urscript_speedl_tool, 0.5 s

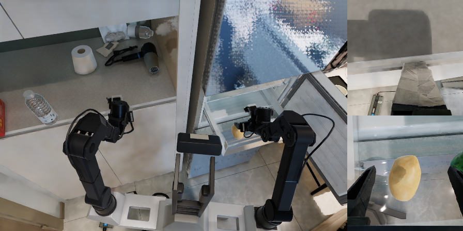R 365 914 577, -15 71 69, 98 0 21, 87. L -230 815 568, -11 59 80, 99 0 14, 0. Camera 1098, 1 83 56, 100 -1 0

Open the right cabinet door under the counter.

speedl(in_tool([-0.084, 0.116, -0.184, -0.05, 0.17, 0.05]), a=5) # right
rq_move(255) # right
speedl(in_tool([-0.057, 0.008, -0.033, -0.03, -0.56, 0.03]), a=5) # left
rq_move(255) # left
